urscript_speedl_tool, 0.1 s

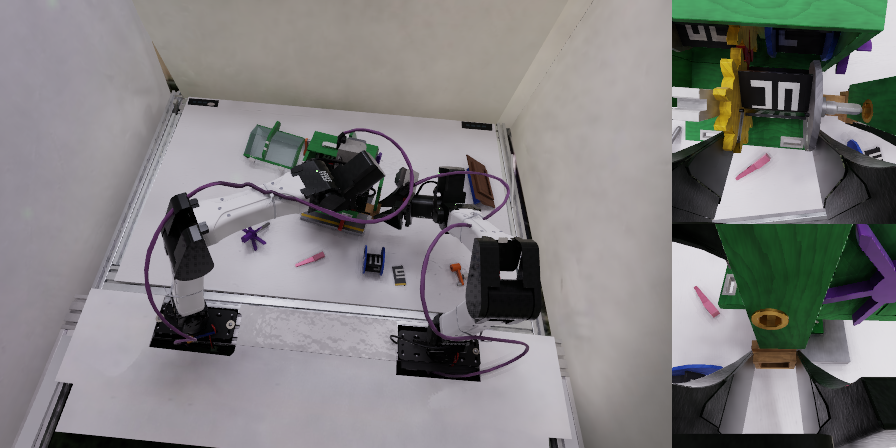R 130 797 464, -93 26 26, 27 1 96, 38. L 30 733 468, 13 71 69, 98 3 -22, 70. Camera 922, 2 88 47, 100 -2 0

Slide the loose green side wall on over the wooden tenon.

speedl(in_tool([0.007, 0.000, 0.028, 0.00, 0.00, 0.00]), a=5) # right
rq_move(255) # right
speedl(in_tool([0.000, 0.000, 0.000, 0.00, 0.00, 0.00]), a=5) # left
rq_move(169) # left
